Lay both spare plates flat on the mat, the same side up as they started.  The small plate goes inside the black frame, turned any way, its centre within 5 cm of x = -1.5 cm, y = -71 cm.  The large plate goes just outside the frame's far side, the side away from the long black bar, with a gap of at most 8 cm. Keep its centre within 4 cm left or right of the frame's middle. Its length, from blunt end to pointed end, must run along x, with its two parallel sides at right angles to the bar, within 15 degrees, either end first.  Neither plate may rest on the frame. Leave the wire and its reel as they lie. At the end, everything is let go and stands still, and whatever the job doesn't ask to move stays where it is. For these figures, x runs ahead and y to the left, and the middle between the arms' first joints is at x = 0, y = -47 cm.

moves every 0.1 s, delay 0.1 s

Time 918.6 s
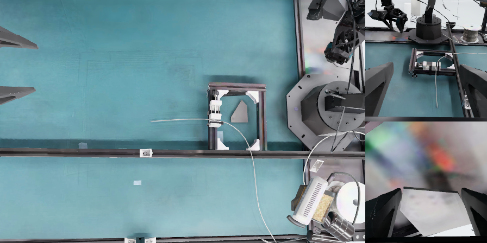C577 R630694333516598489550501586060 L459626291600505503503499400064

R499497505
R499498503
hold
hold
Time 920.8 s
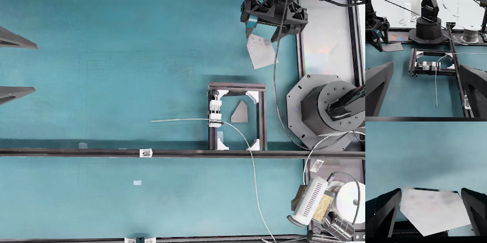C577 R572689337497598479599500487060 L459626291600505503503499400064

R477518498500517500490
R485518499500515500490
R493517500500511500490
R497516499500509500490
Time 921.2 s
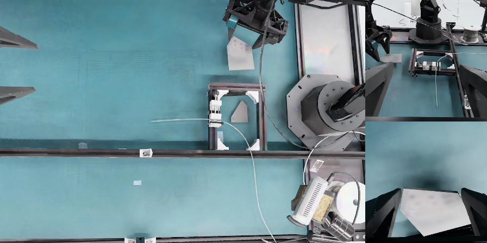C577 R564695337492598480594501466060 L459626291600505503503499400064

R501515498499505500490
R503514497499503499490
R505512496
R504511496
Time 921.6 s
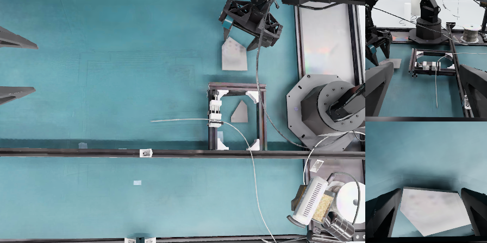C577 R562699337490598481592502461060 L459626291600505503503499400064

R505508496
R505505496
R504503496
R505502495
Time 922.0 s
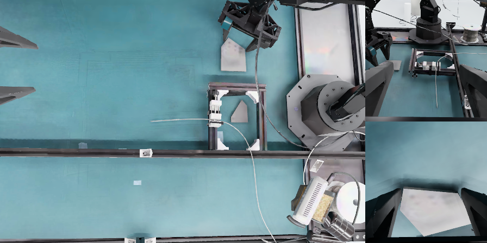C577 R562701338490598481592502461060 L459626291600505503503499400064

R504502497
R504502495
R503501497
R502501499
hold
